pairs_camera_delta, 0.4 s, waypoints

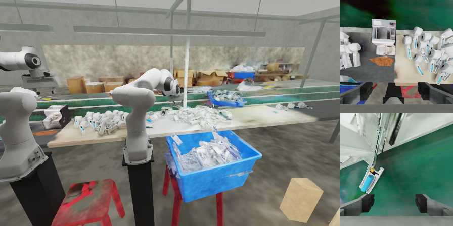R 95 -115 1636, 22 80 56, -97 14 17, 68. L -854 -141 1008, 2 92 39, 97 -11 20, 78. Camera 559, 0 -93 -37

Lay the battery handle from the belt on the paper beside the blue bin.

R: position x=+41 y=+10 z=-9 rotation rx=-6.0 ry=+2.0 rz=-15.1 grip=-29 | L: grip=+1
